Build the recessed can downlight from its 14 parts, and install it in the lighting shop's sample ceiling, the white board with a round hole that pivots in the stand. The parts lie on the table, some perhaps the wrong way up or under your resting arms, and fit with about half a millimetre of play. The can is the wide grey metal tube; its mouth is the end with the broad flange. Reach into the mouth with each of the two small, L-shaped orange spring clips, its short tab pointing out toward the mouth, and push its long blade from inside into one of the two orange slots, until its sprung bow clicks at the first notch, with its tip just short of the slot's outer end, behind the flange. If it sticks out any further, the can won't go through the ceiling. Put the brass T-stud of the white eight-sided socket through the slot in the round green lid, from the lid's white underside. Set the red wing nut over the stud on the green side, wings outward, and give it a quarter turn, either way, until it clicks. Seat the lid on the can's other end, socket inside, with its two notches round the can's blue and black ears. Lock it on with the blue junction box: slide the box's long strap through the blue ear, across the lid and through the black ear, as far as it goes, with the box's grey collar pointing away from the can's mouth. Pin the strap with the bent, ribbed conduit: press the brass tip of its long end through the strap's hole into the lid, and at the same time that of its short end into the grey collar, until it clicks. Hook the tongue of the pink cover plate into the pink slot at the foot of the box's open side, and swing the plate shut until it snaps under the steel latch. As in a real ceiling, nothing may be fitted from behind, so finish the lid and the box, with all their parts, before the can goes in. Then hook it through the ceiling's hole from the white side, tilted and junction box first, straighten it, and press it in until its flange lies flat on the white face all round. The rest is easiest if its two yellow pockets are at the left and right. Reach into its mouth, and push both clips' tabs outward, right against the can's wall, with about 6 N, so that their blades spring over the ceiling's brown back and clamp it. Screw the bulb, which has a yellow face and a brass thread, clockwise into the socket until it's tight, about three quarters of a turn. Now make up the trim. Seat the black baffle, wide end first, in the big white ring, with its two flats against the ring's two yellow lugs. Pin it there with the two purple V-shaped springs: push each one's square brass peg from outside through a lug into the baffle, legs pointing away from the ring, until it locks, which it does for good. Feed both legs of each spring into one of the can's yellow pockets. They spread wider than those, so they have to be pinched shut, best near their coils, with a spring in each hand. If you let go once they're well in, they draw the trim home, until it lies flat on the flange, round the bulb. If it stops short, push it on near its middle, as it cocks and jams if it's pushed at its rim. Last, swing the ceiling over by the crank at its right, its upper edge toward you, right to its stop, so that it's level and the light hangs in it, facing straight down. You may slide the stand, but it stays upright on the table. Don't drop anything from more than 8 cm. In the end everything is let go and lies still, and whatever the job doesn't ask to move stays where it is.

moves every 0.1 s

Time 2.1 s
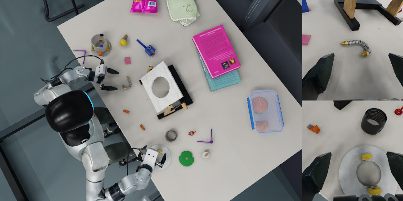C576 R508796266533562571592496461083e452764214 L463798347592537492500480402084e383775322

R512493499501508499500
R524487498502515499500
R531484498503520498500
R531486496502522499500
R531490495502522499495
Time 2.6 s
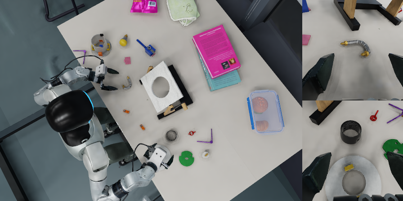C576 R518791265549559564582495442083e456767216 L463798347592537492500480402084e383775322

R531492495502522499495
R530495494502522499495
R530497494502522499500
R531500494501522499500
R531502493501522500500
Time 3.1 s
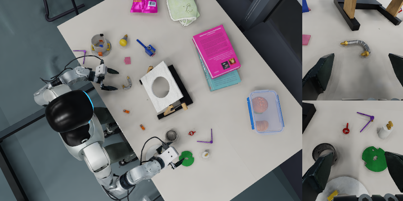C576 R534788264571554545555496417077e466775227 L463798347592537492500480402084e383775322

R530505494501521500500
R530506493501521499500
R531508494501521499500
R532508494500522499500
R531508496500520498500
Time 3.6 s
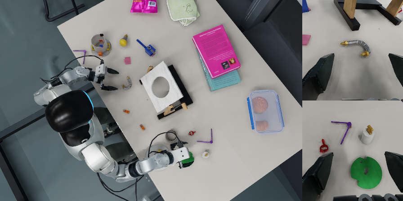C576 R548791262583552521524499403077e473779240 L463798347592537492500480402084e383775322

R526507497500517498500
R521506498500514497500
R518504500500510497500
R515502501500508497500
R513500503500506497500
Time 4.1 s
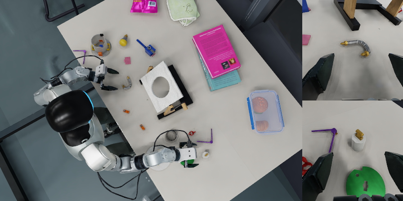C576 R556795260586551504505500400077e476780248 L463798347592537492500480402084e383775322

R511499504500505498500
R511498503500504497500
R510498504500504497500
R510498505500504497500
R509496506500503497500
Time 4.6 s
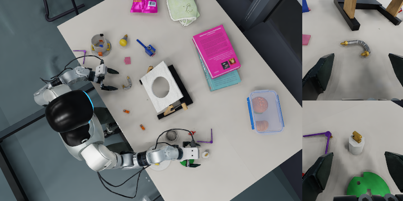C576 R559797259586551497496500400077e478780251 L463798347592537492500480402084e383775322

R506494505
R504493506
R504492507
R504492507
R503492508500498498500
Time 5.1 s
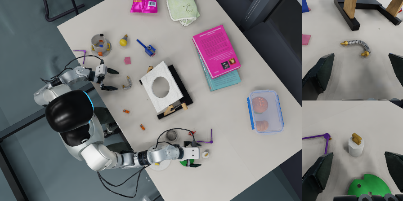C576 R560797259587550496495501400077e478779252 L463798347592537492500480402084e383775322

R502494506
R502496504
R501497502
R501498500
hold
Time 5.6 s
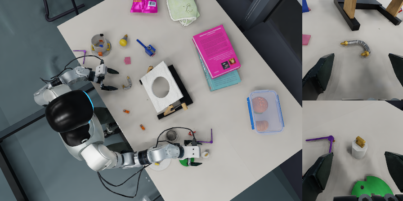C576 R561796260587549497496500400077e478779252 L463798347592537492500480402084e383775322

hold
hold
hold
R507505499500500500465
R512508498500500500465
R513510497500500500479
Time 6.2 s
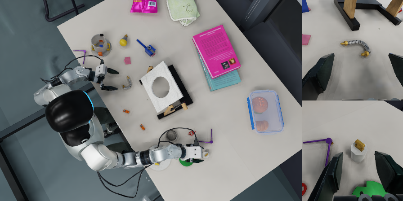C576 R563797260587549496496500400044e480778252 L463798347592537492500480402084e383775322

R511510498
R510508499
R509507499
R508506499
R507505500
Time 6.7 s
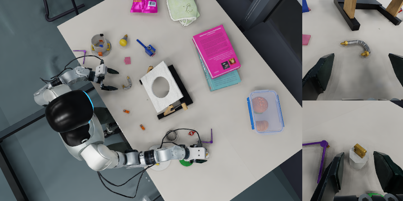C576 R567800259587549496496500400042e483776253 L463798347592537492500480402084e383775322

R507505500
R507505500
R506504499
R503502500
hold
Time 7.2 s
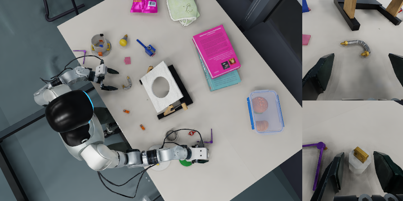C576 R569802259587549496496500400042e485775253 L463798347592537492500480402084e383775322

hold
hold
R501499501500500500472
R501499501500500500472
R500500500500500500486
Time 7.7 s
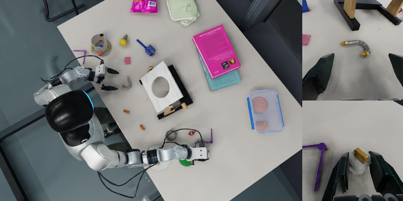C576 R570802259587549496496500400027e485775253 L463798347592537492500480402084e383775322

R500500499500500500488
R500500500500500500488
R500500500500500500488
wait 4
R495484499498498499490
R489469498497497497490
R477468499495492494490
R467476501493488493490
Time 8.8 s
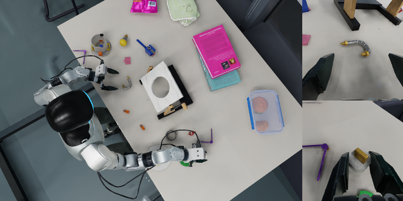C576 R564794257589546498501494400027e481777249 L463798347592537492500480402084e383775322

R472484504494489494490
R472486510495487494490
R467489509495485495490
R472493507496488497490
R472491510497487497490
